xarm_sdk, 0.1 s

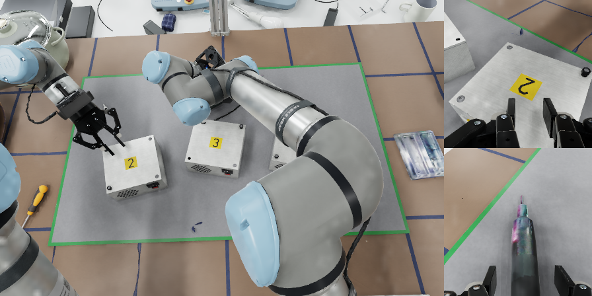R 732 -25 51, 32 -56 -77, -87 -50 0, 63. L 509 293 110, -59 -56 -59, -69 73 0, 32. Camera 180 -21 815, 41 3 -91, -3 -100 -4
right.set_servo_cartesian([731.5, -25.3, 50.6, -179.7, -40.0, -60.2])
right.set_gripper_position(611)
left.set_servo_cartesian([509.4, 292.9, 110.1, -179.6, -53.9, -136.9])
left.set_gripper_position(311)

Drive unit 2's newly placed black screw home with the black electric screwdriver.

right.set_servo_cartesian([731.3, -24.7, 49.2, -179.7, -39.9, -60.2])
left.set_servo_cartesian([509.0, 292.4, 108.9, -179.7, -54.0, -136.8])
left.set_gripper_position(307)
